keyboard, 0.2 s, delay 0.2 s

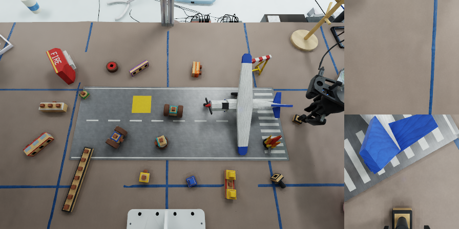R 534 638 234, 1 100 0, 50 0 87, 48. L -898 497 172, -1 98 -22, 100 0 -2, 88. Camera 691, 1 94 35, 100 -1 0

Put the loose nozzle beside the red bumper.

R> f1
